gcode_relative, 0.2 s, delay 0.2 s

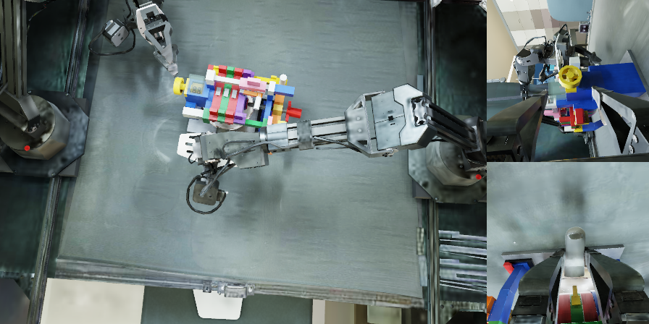R -13 60 47, 23 1 -97, 12 99 4, 22. L 142 169 130, -92 -40 -1, 2 -1 -100, 54. Camera -272 -11 1031, 23 1 -97, 7 -100 0

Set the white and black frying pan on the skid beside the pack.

T1 G91 G1 X0.0 Y0.2 Z0.5 A0.0 B0.0 C0.0 S0.0
T2 G91 G1 X0.0 Y0.0 Z0.0 A0.0 B0.0 C0.0 S54.7
